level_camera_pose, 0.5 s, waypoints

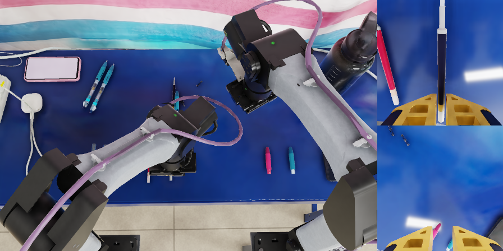R 143 711 311, 7 99 15, 87 -14 47, 14. L -32 819 183, -5 100 -5, 100 5 1, 4. Camera 847, 1 94 33, 100 -1 0
R536678328507599515587486547014 L492705296495600495600505501004

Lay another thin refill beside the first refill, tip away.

R521687337504599510580491559012 L493704296500600500600500502000
